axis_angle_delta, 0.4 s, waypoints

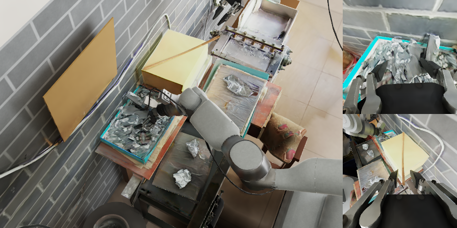R 666 -301 298, 35 57 -74, 85 -53 0, 35. L 791 131 77, 68 19 -71, 28 -96 1, 85. Camera 338 692 1301, 24 -45 -86, -88 -48 0

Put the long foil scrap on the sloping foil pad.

right position: 0.0 0.0 0.0; rotation: 0.27 0.81 0.52 0.1; gripper: 3.6
left position: 1.7 0.7 -2.2; rotation: 0.83 0.45 0.34 0.5; gripper: 8.5
